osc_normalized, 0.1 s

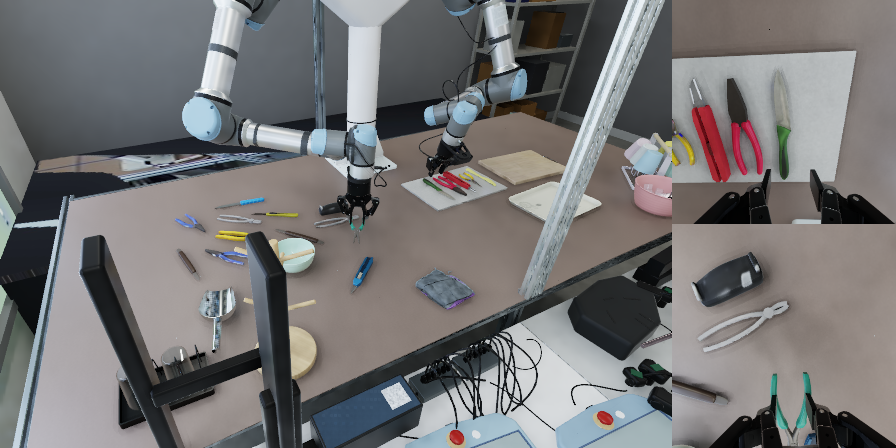R 527 -319 76, 0 -1 -100, 53 85 -1, 39. L 373 140 85, -34 1 -94, -3 -100 0, 50. Camera 1445 -870 789, -74 38 -56, 45 89 0

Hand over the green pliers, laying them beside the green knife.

[-0.101, 0.154, 0.033, -0.005, 0.007, 0.130, 1.00, 0.000, 0.000, 0.000, 0.000, 0.000, 0.000, -0.15]
